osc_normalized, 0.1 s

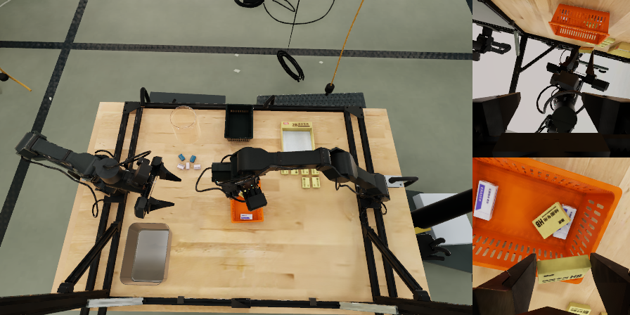R -2 -14 102, 8 -3 -100, 93 35 6, 40. L -57 211 201, -15 -97 -21, 96 -10 -25, 80. Camera -295 25 1009, 40 0 -92, 2 -100 0

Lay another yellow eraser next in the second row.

[-0.001, 0.003, 0.031, 0.020, 0.000, 0.001, 1.00, 0.000, 0.000, 0.000, 0.000, 0.000, 0.000, -1.00]
